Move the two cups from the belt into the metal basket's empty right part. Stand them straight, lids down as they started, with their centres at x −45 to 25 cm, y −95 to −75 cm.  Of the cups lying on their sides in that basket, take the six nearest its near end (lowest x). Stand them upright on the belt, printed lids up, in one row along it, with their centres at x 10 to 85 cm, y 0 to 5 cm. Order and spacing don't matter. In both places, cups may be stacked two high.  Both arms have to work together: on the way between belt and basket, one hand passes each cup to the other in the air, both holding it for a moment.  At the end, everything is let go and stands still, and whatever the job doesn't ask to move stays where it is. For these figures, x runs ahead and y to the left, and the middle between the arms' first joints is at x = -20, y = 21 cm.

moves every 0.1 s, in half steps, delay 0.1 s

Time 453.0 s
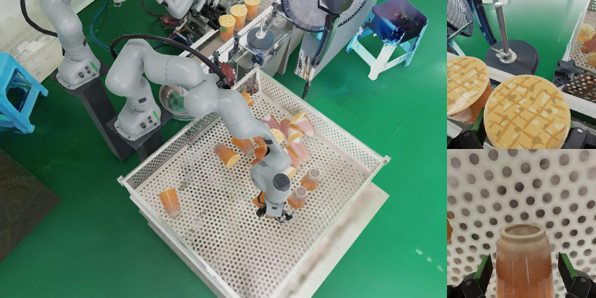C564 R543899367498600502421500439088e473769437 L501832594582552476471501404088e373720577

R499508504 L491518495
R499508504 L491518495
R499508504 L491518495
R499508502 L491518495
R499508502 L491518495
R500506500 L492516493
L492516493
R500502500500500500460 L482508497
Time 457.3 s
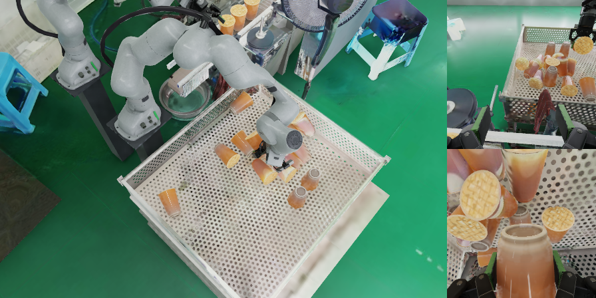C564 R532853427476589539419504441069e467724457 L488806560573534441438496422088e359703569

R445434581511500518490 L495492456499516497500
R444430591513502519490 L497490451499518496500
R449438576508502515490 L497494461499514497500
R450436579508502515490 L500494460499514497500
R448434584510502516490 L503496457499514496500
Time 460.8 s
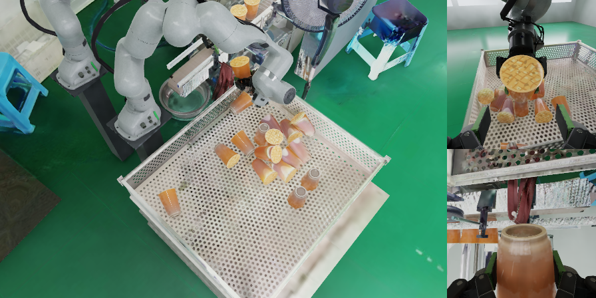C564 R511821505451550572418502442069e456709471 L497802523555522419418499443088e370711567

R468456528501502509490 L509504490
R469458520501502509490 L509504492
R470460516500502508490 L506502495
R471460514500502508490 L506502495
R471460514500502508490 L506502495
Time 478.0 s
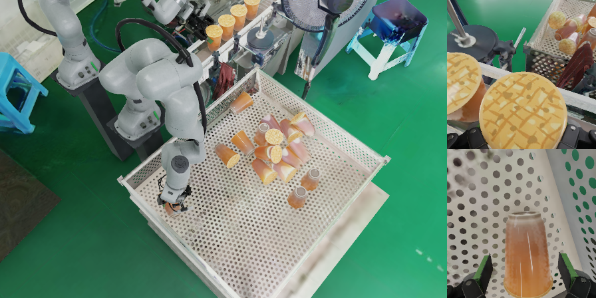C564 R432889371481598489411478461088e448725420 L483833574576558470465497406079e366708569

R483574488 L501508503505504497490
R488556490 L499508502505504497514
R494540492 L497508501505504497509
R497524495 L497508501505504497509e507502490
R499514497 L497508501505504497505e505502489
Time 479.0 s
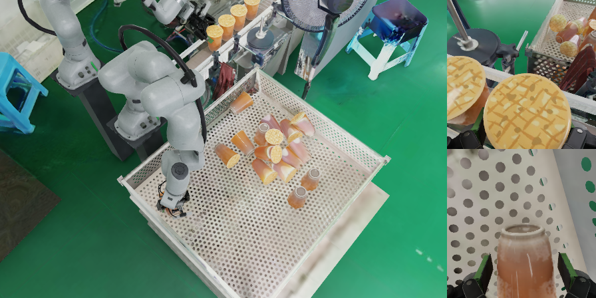C564 R430898369480597489411477461071e449735414 L483832576577557470466498406088e365707567

R497508501502496501460 L395434522504504499500
R495508503502496501460 L400430513504506501500
R499490502502496501460 L408422494504508501500
R503472503502498501460 L417416478501510503500
R510442501504498501490 L436430463500514500500
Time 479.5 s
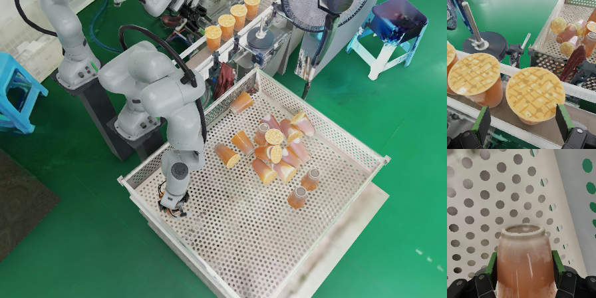C564 R430898369480597489411477460069e449734415 L473820580578556472466500406088e356699564

R515414498508498502490 L451448457498516499500
R520396498510500503490 L461468458498516499500
R527376502512500502490 L469486457497516501500
R532368510514500502490 L478496457496516501500
R528372519516500503490 L482498459496516501500
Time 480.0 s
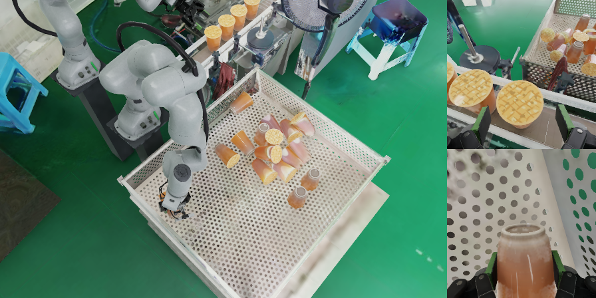C564 R433887365478597492412477458069e451727421 L472811574578552466461499408088e350694560

R528382544518500503490 L486498458496518499500
R532394566519500506490 L488500457498520499500
R527410574519500506490 L489502461498518499500
R527424586517500507490 L492502464498516499500
R527432594517502507490 L496502467498516499500
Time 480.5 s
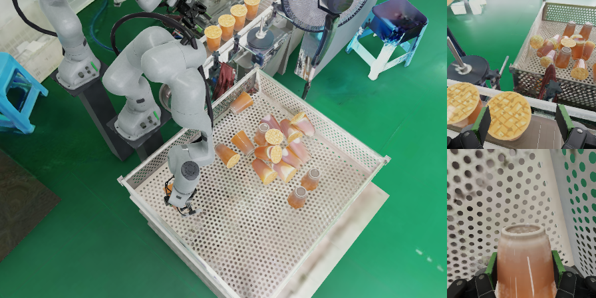C564 R441873371476597502413479455069e451715434 L473809568577549459454498411088e350694559

R527436601517502507490 L498504466498518499500
R518444583513502506490 L496508474499516502500
R518442583513502506490 L498510472497514501500
R519440586515502507490 L499512470497514501500
R523438593517502507490 L502514467498516499500
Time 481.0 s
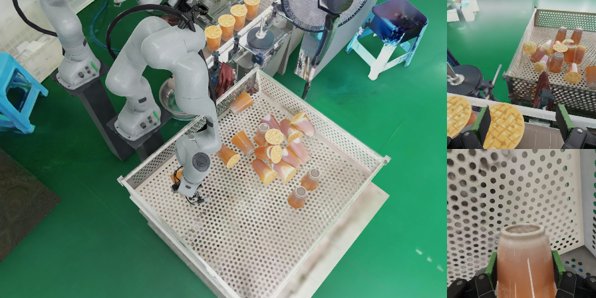C564 R447868385473596510414480453069e451710443 L475806563576545454449498414088e350695559

R518442577513502504490 L498516472497514501500
R521440580513502504490 L500516473498516499500
R520440584513502506490 L501516471498516499500
R521436593515502507490 L504514468498518499500
R515442578511502505490 L500516473500516500500
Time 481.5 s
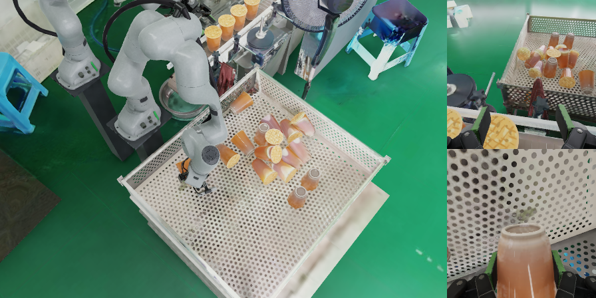C564 R454863398471594519414483452069e448705449 L477805559575542448444497417088e352695560

R517442581513500506490 L502516473500516500500
R516440583513502506490 L501516471500516500500
R520438590514502509490 L502514467498516499500
R514444576510502507490 L500516473500514500500
R519442579512500508490 L501516471500516500500
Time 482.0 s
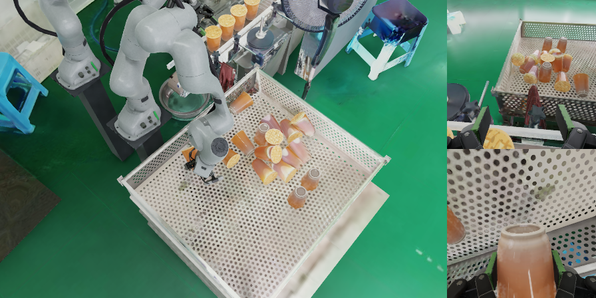C564 R461858411469591526415485450069e445702453 L480803555573539443440497420088e353697561

R520442582512500508490 L501516471500516500500
R524440589514500509490 L504514468499518497500
R519444573510502507490 L500516473500516500500
R523442572510502507490 L500518473500516500500
R527442575512502508490 L501516471500516500500
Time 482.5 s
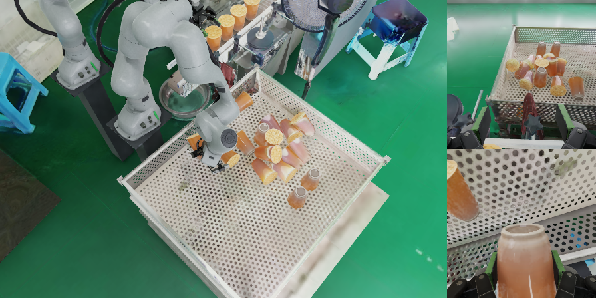C564 R466853424466588533416486448069e442699457 L482802551570536439435497424088e355698562

R532438585514502509490 L502514467499516497500
R526446571513502506490 L500516473498514499500
R531444575513504506490 L500516473501516498500
R532444579513506506490 L501516471501516498500
R535440589514506509490 L503514470499518497500
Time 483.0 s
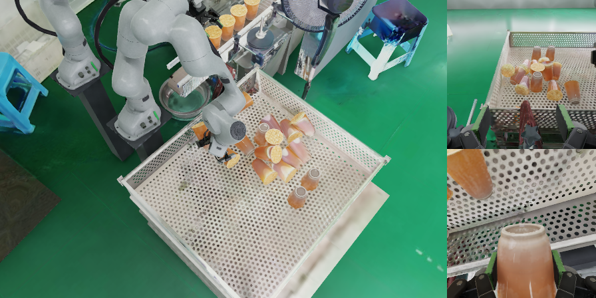C564 R471848436463584539417488446069e441698459 L485801546568533434431497427088e357699563

R529444574512506508490 L500516473501516498500
R531444575512504508490 L500518473501516498500
R532442577512504508490 L501516471501516498500
R536438587514504509490 L502514467499518497500
R528444572512504508490 L500516473501516498500
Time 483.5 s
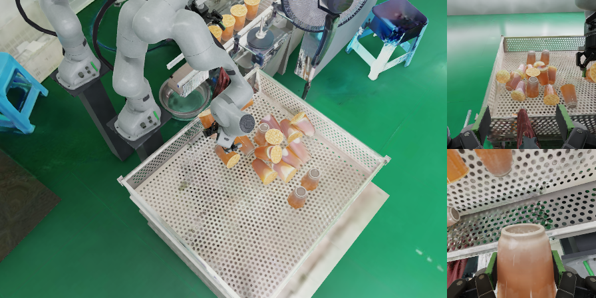C564 R478843449461580546417491445069e441697462 L487799542565530430427498432088e359701563

R527442574512504508490 L502516473501516498500
R529442576512504508490 L502516473499516497500
R533438584513506511490 L503514470499518497500
R525444569512504510490 L500516475501516498500
R526444571512504510490 L500518475501514498500
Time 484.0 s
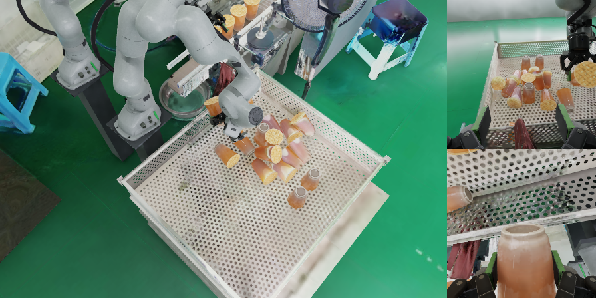C564 R485837462459575552417494444069e442698464 L490798538561526426423498436088e362703564

R527444574512504510490 L501518471501514498500
R531442581513504512490 L502518467499516497500
R525450567509502511490 L500518473501514498500
R527450569511502512490 L502522473501512498500
R528452572511502512490 L504524474503510499500
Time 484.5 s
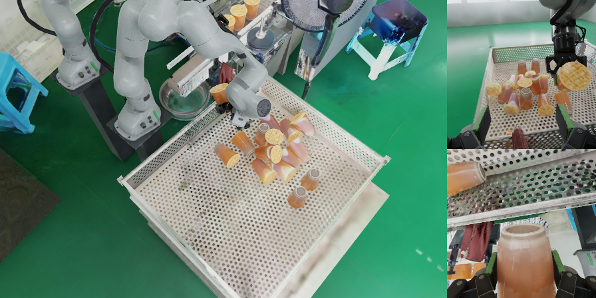C564 R491831475458570558418497443069e442698466 L492797534559524423421499439088e364705565

R532450579512502514490 L505524470503512499500
R526460563510502514490 L502524473503510499500
R528460565510502514490 L504528474504508501500
R531460568510502514490 L505530472504508501500
R535456576512502516490 L507532471504506501500
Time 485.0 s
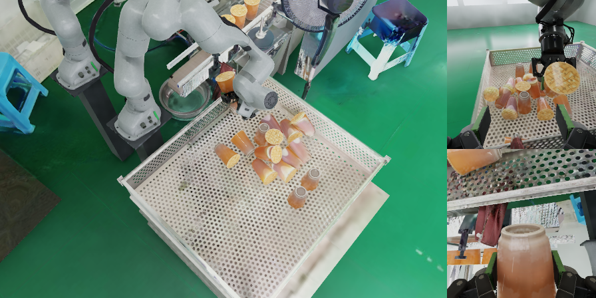C564 R497826488457564564417501444069e444699468 L494798529557522421419499441088e367707565

R527460561510500516490 L505530476504506501500
R526462558508500515490 L507530479506504502500
R523464553508500515490 L508530482506504502500
R522464551508500513490 L508528482
R519466546507500513490 L505528483
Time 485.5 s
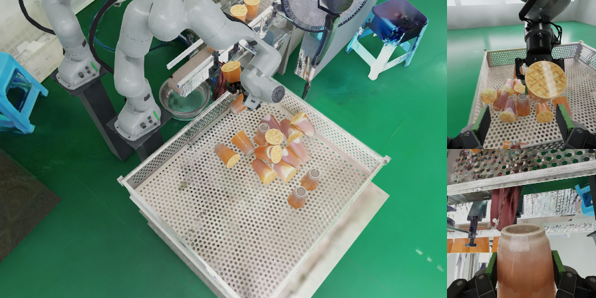C564 R503822499455558568418502443069e447701470 L497799525556523421418499442088e369708564

R515468538505500512490 L503528484
R508472528502500513490 L501526490
R505474523502502513490 L500524492
R504474520502502513490 L500524494
R504474520503502511490 L498524493
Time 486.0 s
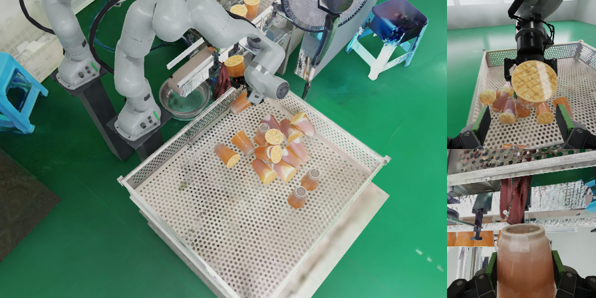C564 R506820504454555570418503443069e449702471 L498800523556523420418499442088e370709564

R504474520501500511490 L498524493
R504474520501500511490 L499524491
R504474522500500513490 L500524492
R501476517500502513490 L498522493
R500478513500502513490 L497522495
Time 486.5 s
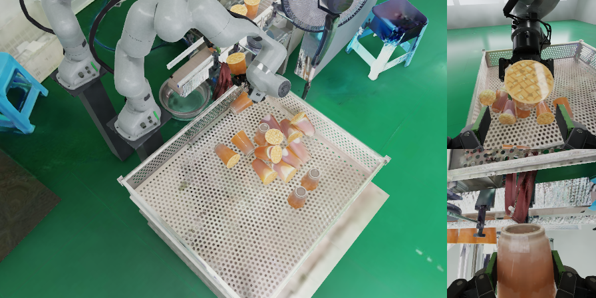C564 R508818507454554570418504443069e450703471 L499800522556523420418499443088e370710564

R498480508498502512490 L496522499
R496480505499500510490 L496522499
R494480505499500510490 L496522499
R494480505499500510490 L496522499
R494480505499500510490 L494522498
R494480505499500510490 L494518498
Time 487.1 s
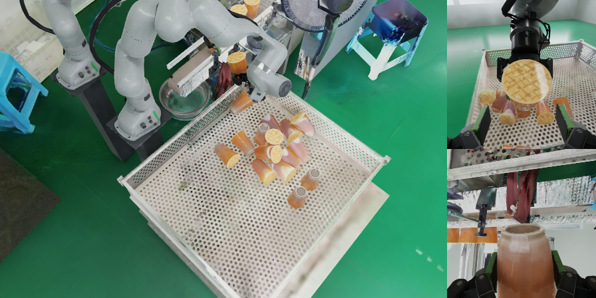C564 R508818507454554571418504443069e450703471 L499801522556524421418499442088e371710564

R494480505499500510490 L494512498
R497484503499500510490 L496508501
R498490499498500506490 L496506501
R499496497 L496506501
R497500495 L496506501
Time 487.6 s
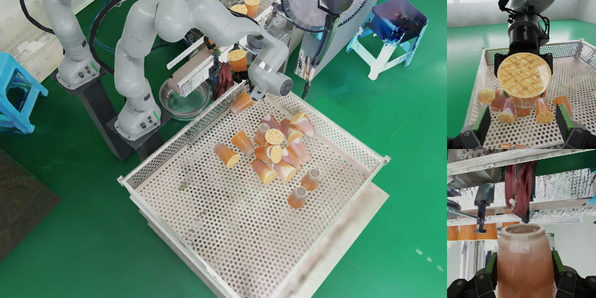C564 R508816509452551571418501443069e450703471 L499802522556524421418499442088e371710564

R497502495 L496506501
R497502495 L496506501
R497500495 L496504501
R497500497 L497502503
R497500497 L497502503
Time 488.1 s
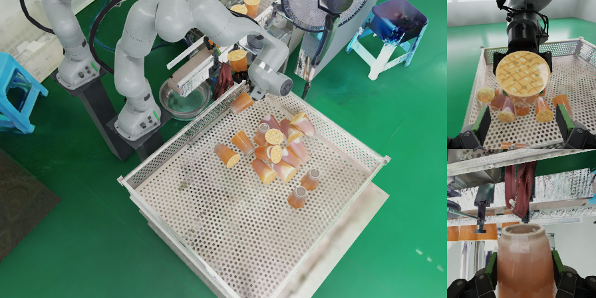C564 R508816508452551571418501443069e450703471 L498803521555525420418499443088e371711564

hold
hold
R497500497
L505502491
L512506483
L523508465503500497500
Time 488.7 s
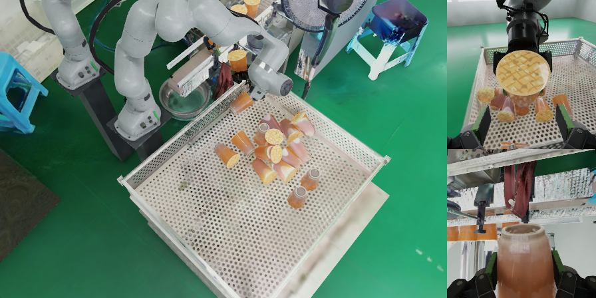C564 R507816508452552571418500443069e450703472 L499803521555525420418499443088e372711564

L534512452
L538512445
L541510444
L533506460
L531502468
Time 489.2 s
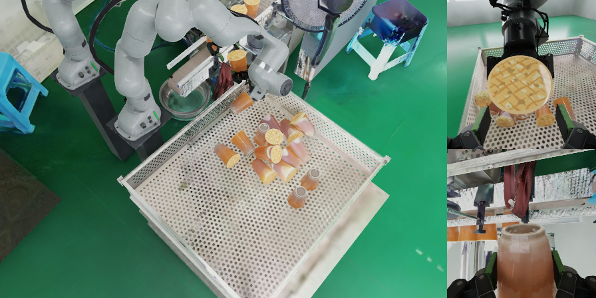C564 R507816508452552571418500443069e450703472 L503805512554526420417501444088e375714562

L527498473
L524498476
L522498476
L520498477
L519498479
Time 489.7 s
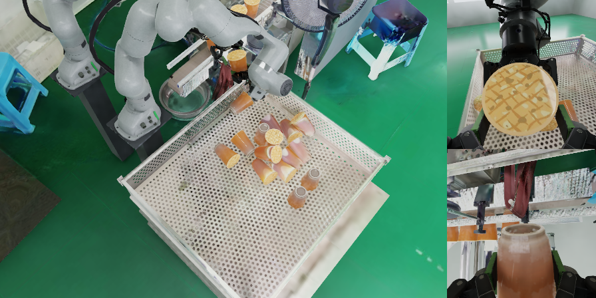C564 R507816508452552571418500443069e450703472 L506805508554526420417502445088e377716561

L519496481
L519496481
L519496481497494501500
L516496484497494501500
L512496489497494503500
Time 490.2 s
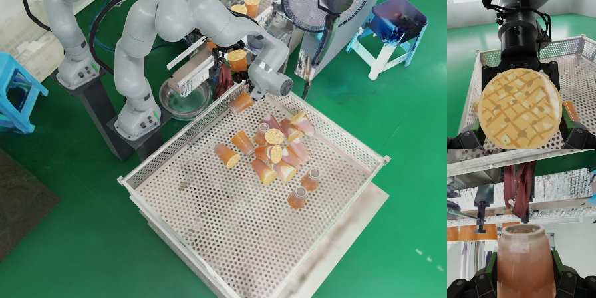C564 R507816508452552571418500443069e450703472 L508805506554526420417503445088e379717560

L511496493495494503500
L510496495495494503500
L508498496495494503500
L508498496495494503500
L508496496495496503500
L508496496495496503500
L508496496495496503500
L506496495495496503500
L506496495497496503500
L506496495497496503500
L506496495497496503500
L506496495497496503500
L506498495
L506498495
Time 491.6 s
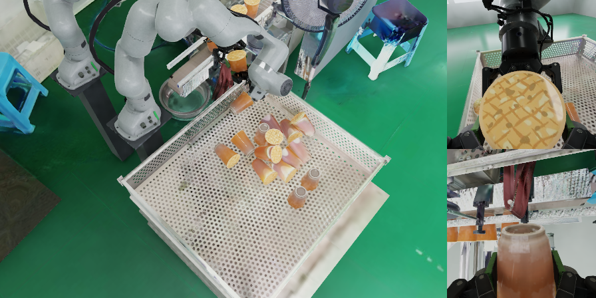C564 R507816508451552570418500443069e450703472 L509805505554526420417503444088e379718560

L503498497
hold
hold
hold
L504500501499496502460
L502500501499498502460
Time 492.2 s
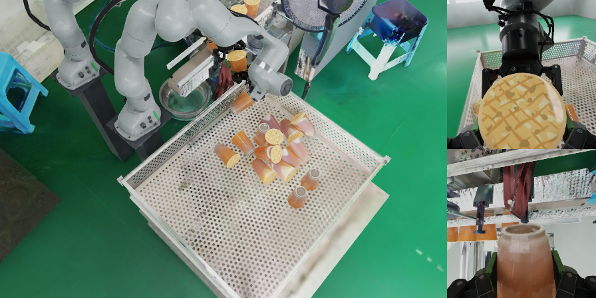C564 R507816508451552570418500443069e450703472 L509804505555525420418502443086e379718559

L500500500500498500460
L502500501500498500460
L502500501500498500460
L502500501500498500460
hold
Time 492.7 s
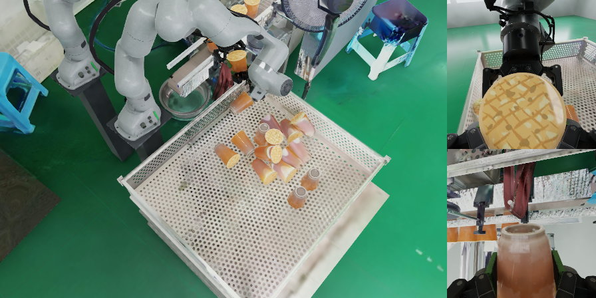C564 R507816508451552570418500443069e450703472 L509804504555525420418501443080e379718559

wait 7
R499498502500500500519
R499498502500500500519
R499498502500500500519
R502500501500500500514
R504506499 L499488497
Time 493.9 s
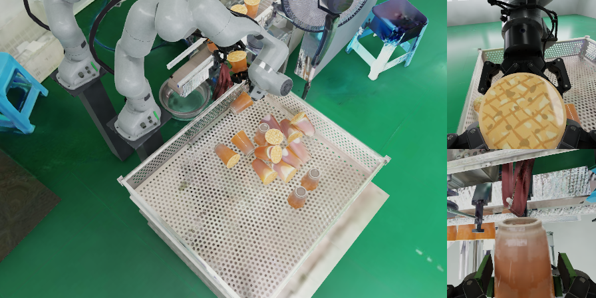C564 R507815508451551571418500443088e450703472 L509807505556526421418501442080e379718559

R504508499 L501484498
R504508499 L500482500
R504508499 L500482500
R504508499 L500482500
R504508499 L500484500
R506508500 L500484500
R506508500 L498484499
R512500487 L491476510
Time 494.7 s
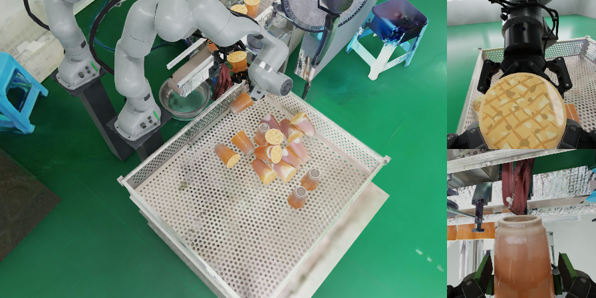C564 R507815508451551571418500443088e450703471 L510806505556526421418501442080e379717559

R520490475 L483468520
R527492448495502496500 L467454540501500498490
R530492424492500493500 L450442560502500501490
R524494430492500493500 L445446554
R513512426488498490500 L430454558503496505490
R501528425486496485500 L419464558505492510490
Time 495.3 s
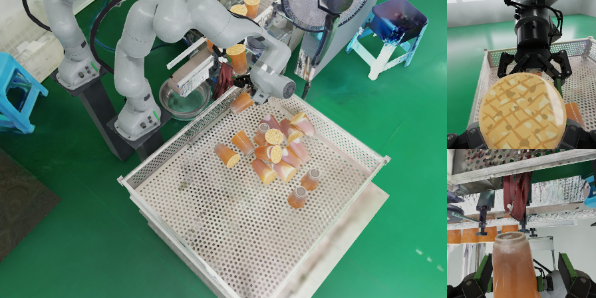C564 R510815498453556569417499444088e450703470 L508801513558527423420502440080e375713560

R495542423485496483500 L415472557505490512490
R487554421484496478500 L412478560508486515490
R476560421482496478500 L413482565510482516490
R471562420480494477500 L413486565512480516490
R473546439485494481500 L424486549508484513490
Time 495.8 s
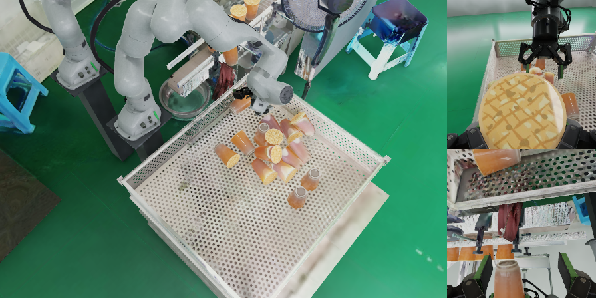C564 R510825484459569560418501443088e448702468 L498799525563534430426500433080e366704559

R472544441485494481500 L424488549508484513490
R474548437484494478500 L423488553508482513490
R470556428482494478500 L420490561510480514490
R472544441485496481500 L430488549507482511490
R471546439485494483500 L428486551509482511490
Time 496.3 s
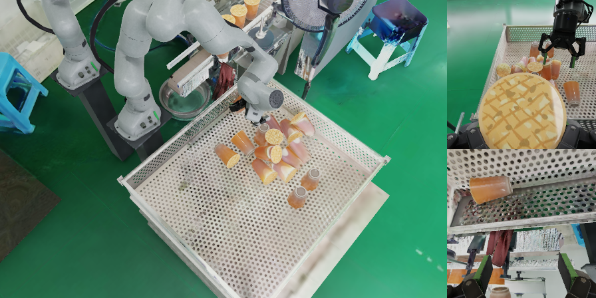C564 R507834473467579552419504442088e446700468 L488800535568543440434499425080e357697556

R472548435483494480500 L426486554508482513490
R472554428479494479500 L422488562510480514490
R474542442485494483500 L432486550507484511490
R470544440485494483500 L432488550507484511490
R474544437483492480500 L432490550507482511490
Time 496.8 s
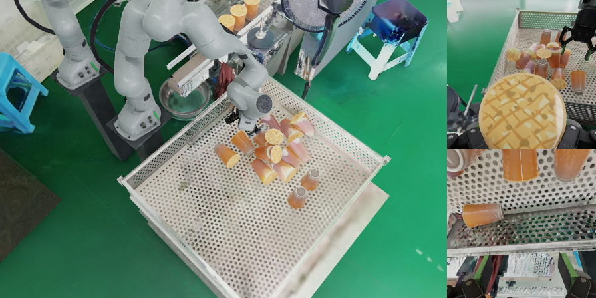C564 R503844462475587542419505441088e445699467 L479801544570550450443498418080e349693553

R472552428479492479500 L430494556509480511490
R474540442485494483500 L438492544508484509490
R472544441485494483500 L445504535506488506490
R476548436485494483500 L451516529505490506490
R477556428483496480500 L456530528506492506490
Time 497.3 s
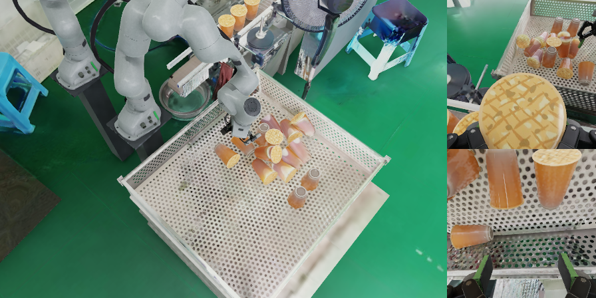C564 R500853450484594530422506438088e445700466 L472803552572556459452498412080e345691551

R479550441486498483500 L463524524505494504490
R477562445486498483500 L473540519506498502490
R477574447487498481500 L481558513
R476586449485496481500 L488576511
R471592459486496483500 L493586508
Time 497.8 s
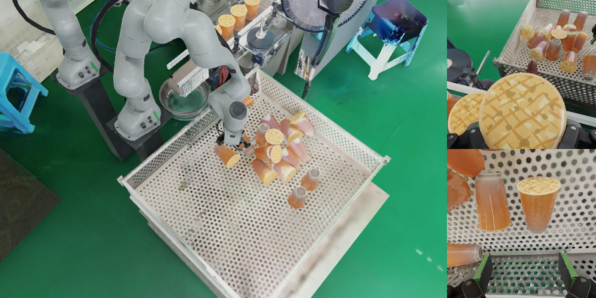C564 R496861440496598520423510437088e448702465 L467811554572559463455498411080e346692552

R470590474490498486500 L497582510
R475580486491498489500 L503568509
R480568492494498492500 L508552509
R483556493496498492500 L510536507504502495490
R489546495497498495500 L508526507504502495490
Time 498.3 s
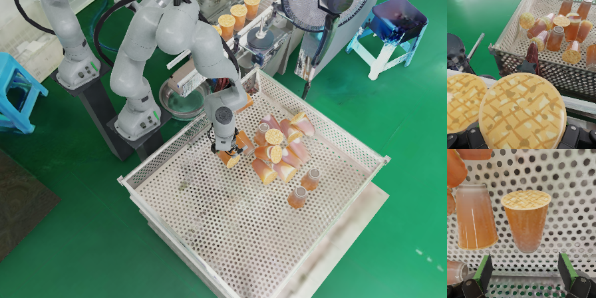C564 R491873437503599514425512435088e454707460 L466825554571560463456497410080e354696556

R495540496497500495500 L507518504504504495490
R499538497 L505514504504504495490
R501538498499500496500 L505514504504504495490
R500538500499498496500 L505514504
R498540499 L504516501
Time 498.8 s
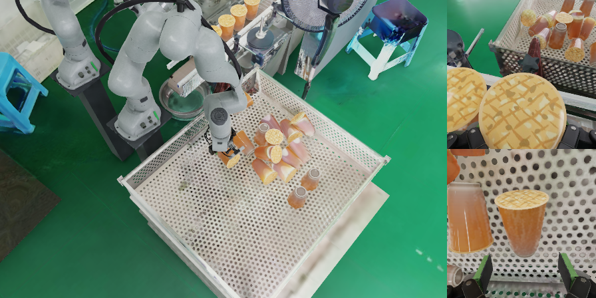C564 R490876438506599513425513435088e456710457 L466828555571560464456498410080e357698558

R499534497 L504510501
R501530496 L504506501
R503524497 L504500501
R503522497 L504498501
R503520497 L504496499
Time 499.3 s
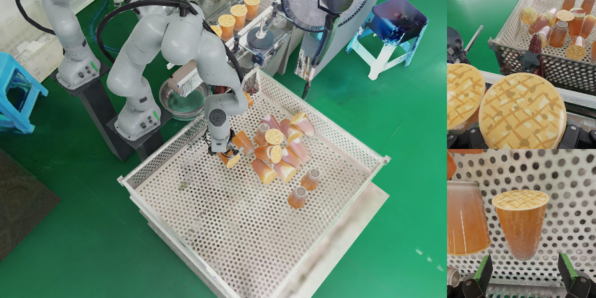C564 R490878438506599513426513435088e457712455 L466830555571560464456498410080e358699559

R503520497 L504496499e502500492
R503520497 L504496499
R501520496 L503496499
R501520496 L503496497
R501520498 L503494497
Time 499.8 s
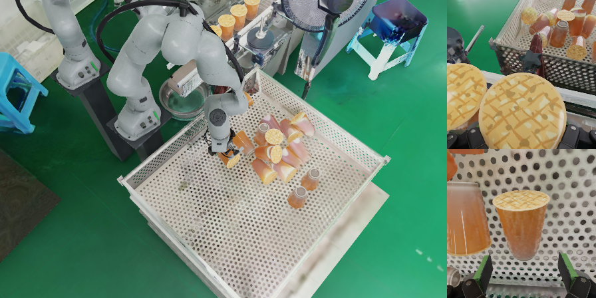C564 R490878438506599513426513435088e458712455 L466830555571560464456499410080e358699558

R501520498 L503494497
R501520498 L503494499
R501520496 L501496498
R502530501 L501498498
R501540503 L499500496
R503562509 L498506493
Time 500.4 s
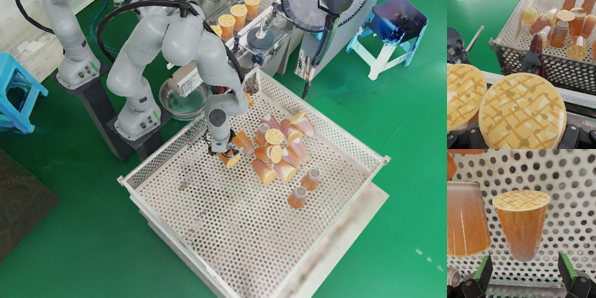C564 R490880438507599513426514435088e459714454 L467830555572560464456499410080e359699558

R504580514498498499500 L496512492
R506592514 L497516491
R507598513 L494518492
R508592507 L496514492
R508582502 L498510493
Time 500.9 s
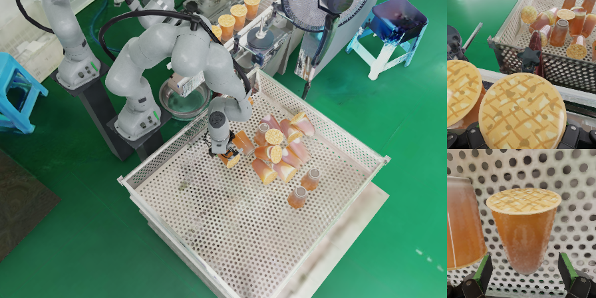C564 R490891442507599513426514434088e465723451 L466833554572560464456499410080e360700558

R508562500 L497506495e505502489
R508546500 L497506495e506502487
R507530498 L497506495501504498514
R505518497 L495506496503504499509
R503512499 L493506496502504501509
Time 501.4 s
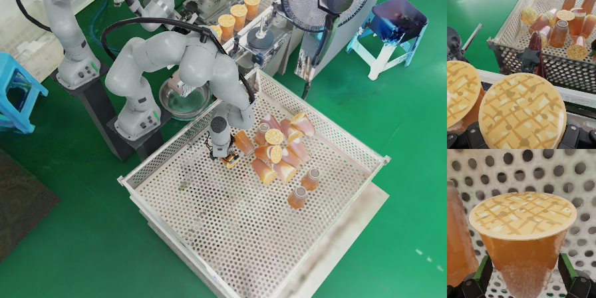C564 R491899442507599513426514434088e469731449 L467833554572559464456499410084e360700557

R501510498 L492506498500504500505
R499510497 L490508497
R499510497 L490508497
R498510499 L489508496
R498510499 L489510495
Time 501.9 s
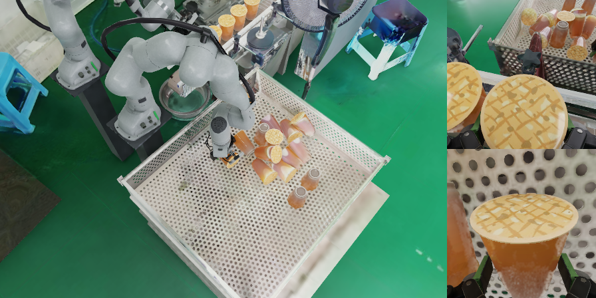C564 R491899442507599513426514434088e469731449 L467833554573558464456499410088e360700557

R498510499 L489510495
R499510497 L489510495
R499510497 L489510495
R501510498 L489510495
R499510497 L489510495
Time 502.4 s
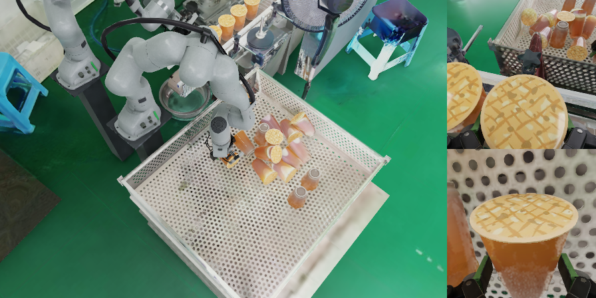C564 R491899442507599513426514434088e469731449 L467832554573558464456499410088e360700557

R498508499500498500460 L479506500
R498508499500498500460 L469500505
R498508499500500500460 L451484516
R498508499500500500460 L435464528
R499490497500500500460 L418432533
